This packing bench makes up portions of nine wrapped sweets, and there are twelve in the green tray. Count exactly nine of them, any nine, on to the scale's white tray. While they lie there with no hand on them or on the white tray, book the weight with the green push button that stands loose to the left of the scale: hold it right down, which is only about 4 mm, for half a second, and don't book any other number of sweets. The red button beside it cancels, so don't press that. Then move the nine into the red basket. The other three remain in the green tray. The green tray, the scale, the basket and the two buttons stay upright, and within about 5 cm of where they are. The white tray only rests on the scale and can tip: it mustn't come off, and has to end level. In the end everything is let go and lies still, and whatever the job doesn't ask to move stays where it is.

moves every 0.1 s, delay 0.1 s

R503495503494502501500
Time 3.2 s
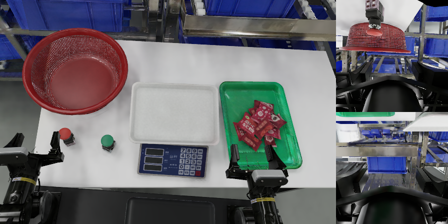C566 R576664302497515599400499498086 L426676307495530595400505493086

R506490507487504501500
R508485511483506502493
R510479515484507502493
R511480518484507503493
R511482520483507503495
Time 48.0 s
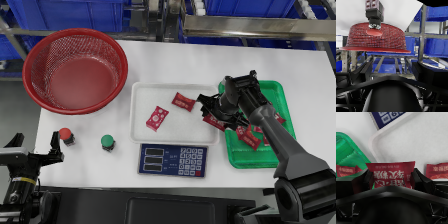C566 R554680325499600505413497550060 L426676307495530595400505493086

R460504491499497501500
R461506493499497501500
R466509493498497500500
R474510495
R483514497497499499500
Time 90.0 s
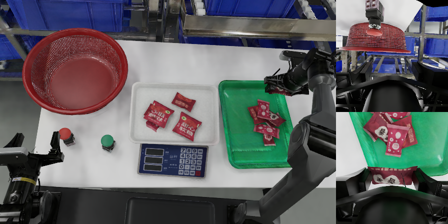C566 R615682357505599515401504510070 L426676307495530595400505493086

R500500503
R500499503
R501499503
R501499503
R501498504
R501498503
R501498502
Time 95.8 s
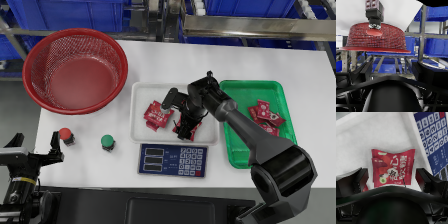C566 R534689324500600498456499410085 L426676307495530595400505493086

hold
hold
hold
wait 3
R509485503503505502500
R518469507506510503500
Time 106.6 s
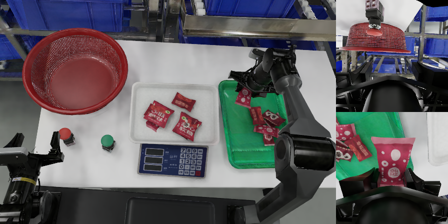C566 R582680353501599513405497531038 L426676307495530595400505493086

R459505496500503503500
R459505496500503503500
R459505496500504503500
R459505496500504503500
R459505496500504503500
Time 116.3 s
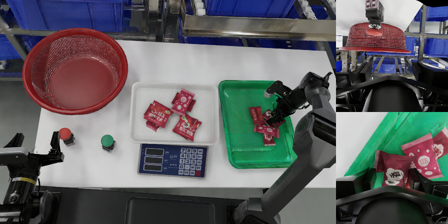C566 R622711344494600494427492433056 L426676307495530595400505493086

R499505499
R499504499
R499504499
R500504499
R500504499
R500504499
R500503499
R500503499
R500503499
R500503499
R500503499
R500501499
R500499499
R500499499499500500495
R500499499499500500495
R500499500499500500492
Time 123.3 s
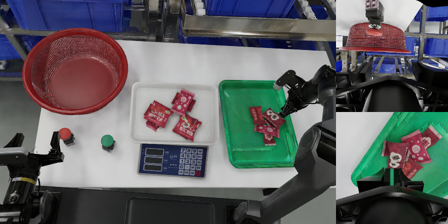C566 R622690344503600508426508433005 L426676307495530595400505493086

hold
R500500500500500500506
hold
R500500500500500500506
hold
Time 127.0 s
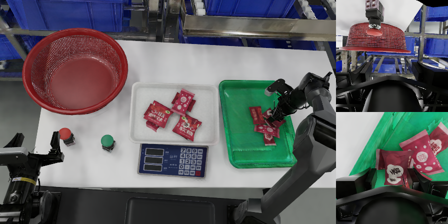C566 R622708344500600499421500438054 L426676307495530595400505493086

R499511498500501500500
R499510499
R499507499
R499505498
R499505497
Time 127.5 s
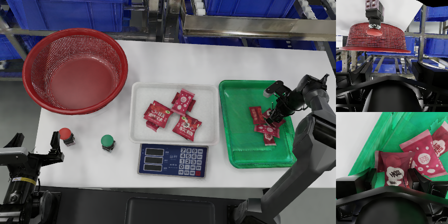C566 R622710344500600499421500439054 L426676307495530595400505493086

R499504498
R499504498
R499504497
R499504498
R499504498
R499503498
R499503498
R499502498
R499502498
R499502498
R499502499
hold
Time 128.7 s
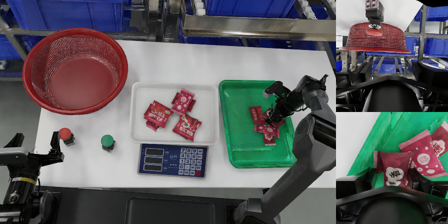C566 R622711344500600499421500439054 L426676307495530595400505493086

hold
hold
hold
hold
hold
R501499501
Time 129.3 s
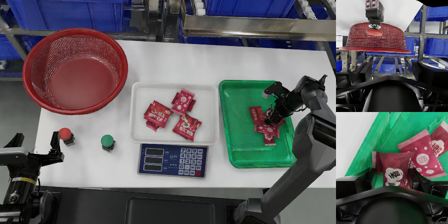C566 R622712344500600499421499439054 L426676307495530595400505493086

R501496501
R501493501501500499495
R501493501501500499495
R501494501501500500492
R501494501501500500492
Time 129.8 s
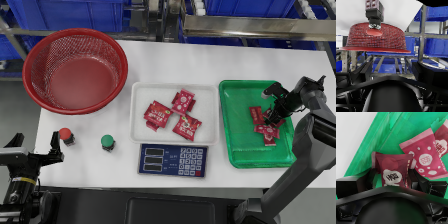C566 R622713344500600499421499439049 L426676307495530595400505493086

R501493501501500499492
R501494501501500499492
R500495501500500500492
R500496500500500500492
R500496500500500500495
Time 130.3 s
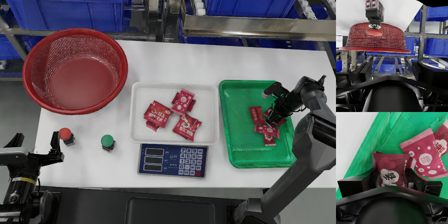C566 R622712344500600499421500439041 L426676307495530595400505493086

R500497501500500500495
R500491501500500500506
R501485501
R500472500502500499500
R500462500504500498500
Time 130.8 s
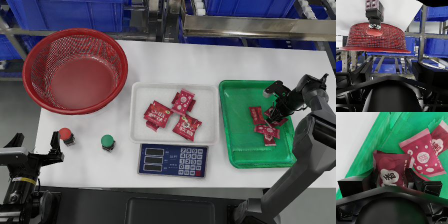C566 R622709344500600499421499439040 L426676307495530595400505493086

R499453499506500497500
R499448499508500496500
R499447499508500496500
R500447500508500496500
R500466501505500498500
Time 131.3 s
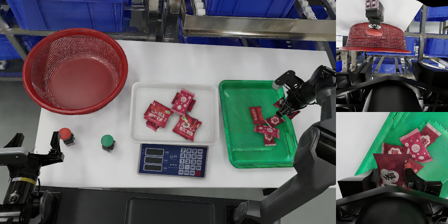C566 R622688344505600508421509439040 L426676307495530595400505493086

R500484502
R500498502
R500503503
R501502504
R501502504
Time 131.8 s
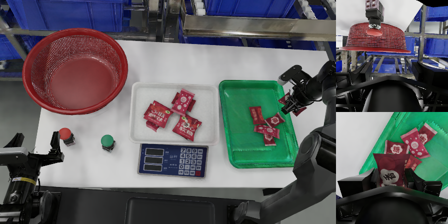C566 R622681343507599510421512439040 L426676307495530595400505493086

R501502503
R500502503
R500502502
R500502502
R500502502
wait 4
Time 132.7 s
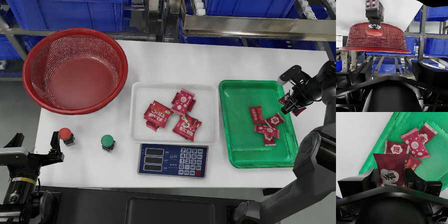C566 R622682343507599510421511439040 L426676307495530595400505493086

hold
hold
R485499500500505501500
R471499500501510503500
R459499499501514504500
R455497497501516505500
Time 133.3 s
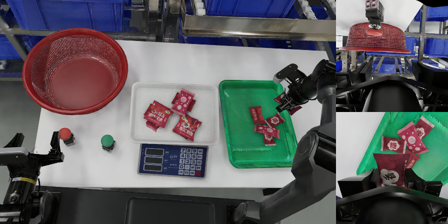C566 R617682344506599510418511444040 L426676307495530595400505493086

R456496497501517505500
R457497497501517505500
R457497496501517505500
R456498496501517505500
R456498497501517505500
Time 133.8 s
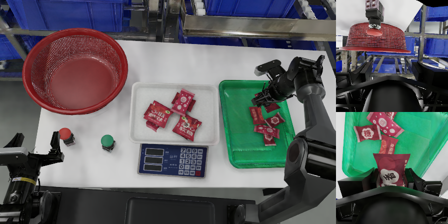C566 R599681345504599510407507463040 L426676307495530595400505493086

R456498497501516505500
R457498497500516506500
R457499497500516506500
R458499497500517506500
R458498496500517505500
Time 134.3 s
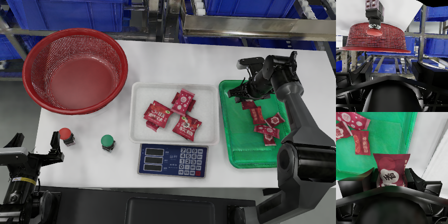C566 R580680346501599511401503484040 L426676307495530595400505493086

R458498496500517505500
R458498496501516505500
R459497497501516505500
R459496499501516505500
R459496500501516505500
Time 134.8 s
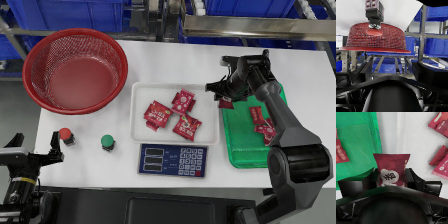C566 R563680346499599512400498506040 L426676307495530595400505493086

R459498500501516505500
R459500499500516505500
R459501499500516505500
R461500500500516504500
R465500500500515504500
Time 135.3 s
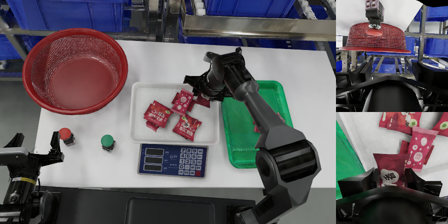C566 R543679347495599515405491529040 L426676307495530595400505493086

R473500500500512503500
R483506499498509501500
R489510500497506499500
R492512499497504498500
R495510499497503498500
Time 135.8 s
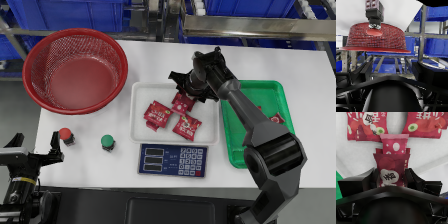C566 R534682347495599514409489541040 L426676307495530595400505493086

R497508499498503498500
R498506500498503498500
R500503499
R502501499
R503499499
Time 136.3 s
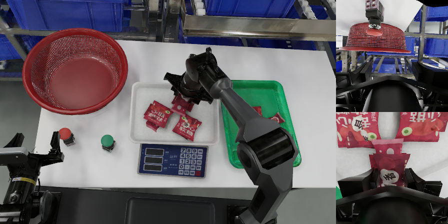C566 R532685347495599512411491544040 L426676307495530595400505493086

R504498499
R504498498
R504498498
R504498499
R503501499
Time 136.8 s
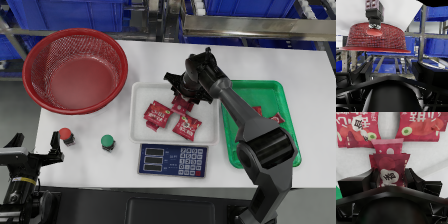C566 R532685347496599511411491544040 L426676307495530595400505493086

R501504500499500499500
R501506500
R501506500499500499520
R501504500499500499520
R501503500499500499512
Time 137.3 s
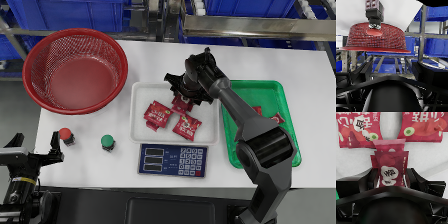C566 R532686347497599510411493544052 L426676307495530595400505493086

R500502500
R500502500
hold
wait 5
R512491500502497501500
R524482501505494502500
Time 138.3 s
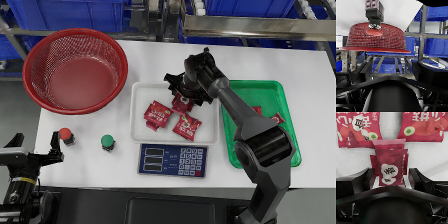C566 R532686347498599510410493544059 L426676307495530595400505493086

R536484502504491500500
R540488504503490500500
R541494504501489499500
R540498503501488499500
R540498503500488499500
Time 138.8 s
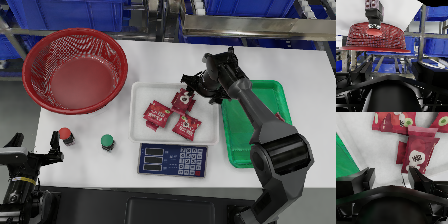C566 R548682347499599511406495533059 L426676307495530595400505493086

R539498503500488500500
R539498503500488500500
R539499501500488499500
R539500501500488499500
R539500501499489499500
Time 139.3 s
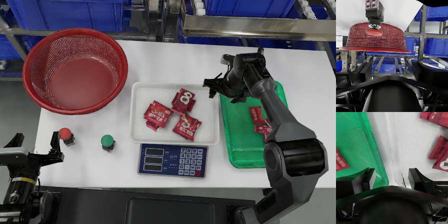C566 R565682347500600509401498517059 L426676307495530595400505493086

R539502501499489499500
R539505500499489499500
R538509500498490500500
R538514499497491500500
R536520500496492500500
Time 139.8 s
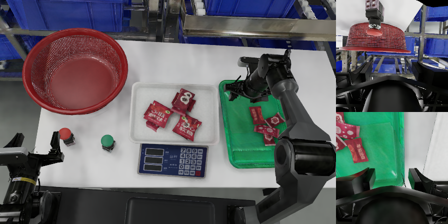C566 R582683347501600508400501503059 L426676307495530595400505493086

R534524501496493501500
R532526502497493501500
R532527503497494501500
R532528503497494501500
R532528503497494501500
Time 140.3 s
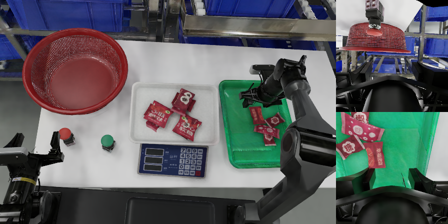C566 R596692346501600502400501493059 L426676307495530595400505493086

R528529504498495501500
R523529505499496501500
R515521504
R509520503
R505518503
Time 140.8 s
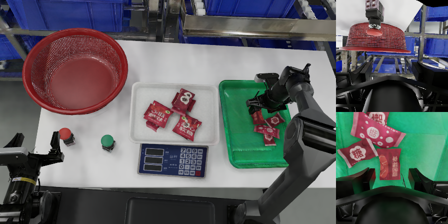C566 R606704346500600498401499488059 L426676307495530595400505493086

R503519502
R502518500
R501515499
R501509498
R501505498
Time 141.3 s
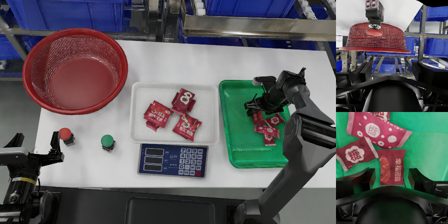C566 R606710347500600499401500488059 L426676307495530595400505493086

R501502498
R501502498
R501502498
hold
R500504500
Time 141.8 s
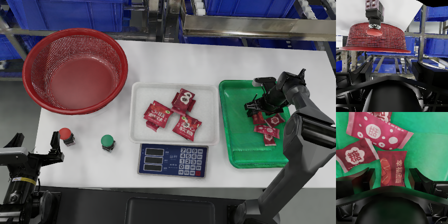C566 R607711346500600499401500487059 L426676307495530595400505493086

R499506500
R499508500
R499509500
R499509501
R499506501
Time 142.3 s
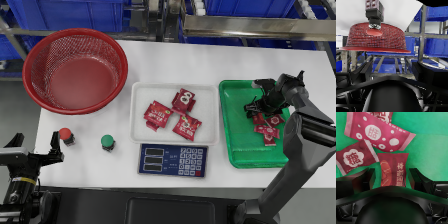C566 R607714346500600498401500487059 L426676307495530595400505493086

R499503500
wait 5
R499499500
R499499500500500500495
R499499500500500500495
R499499500500500500492
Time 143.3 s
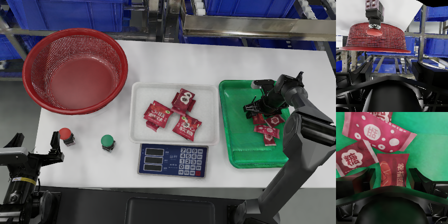C566 R607714346500600499401499487057 L426676307495530595400505493086

R500499500500499499492
R500499500500500499492
R500500500500500500492
R499500501500500500492
R500499500500500500492
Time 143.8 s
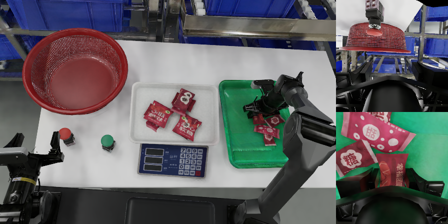C566 R607714346499600499401499487043 L426676307495530595400505493086

R500499500500500500492
R500500500500500500492
R500500500500500500492
R500500500500500500495
R500500501500500500506
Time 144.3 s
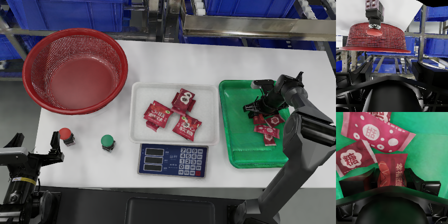C566 R607714346499600499401499487038 L426676307495530595400505493086

R500492500
R500484500
R500468501502500499500
R500453500504500498500
R500442500507500498500
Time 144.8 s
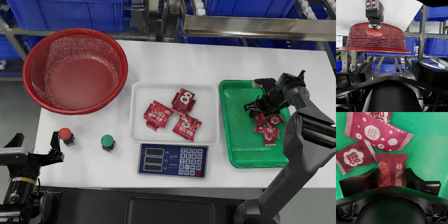C566 R607710346500600499401499487038 L426676307495530595400505493086

R500438499507500498500
R500437499507500498500
R499436499507500498500
R500457499505500498500
R500477499
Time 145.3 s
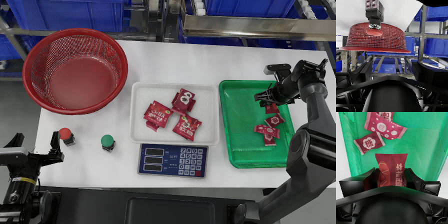C566 R607686346503600509401504487038 L426676307495530595400505493086

R500492500
R501496501
R501496502
R501496502
R500497502
R500498502
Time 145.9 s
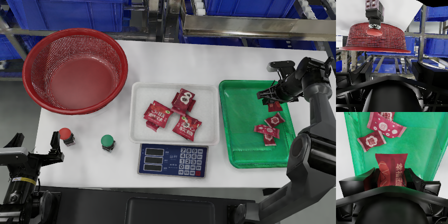C566 R607683346503599510401505487038 L426676307495530595400505493086

hold
hold
hold
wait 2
R486499495500503501500
R473499490500506502500
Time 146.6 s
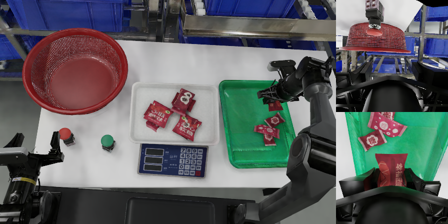C566 R607682346504599511401505488038 L426676307495530595400505493086

R462500486499509503500
R459501485499509503500
R459502485499510503500
R460502485499510503500
R461502485499510503500
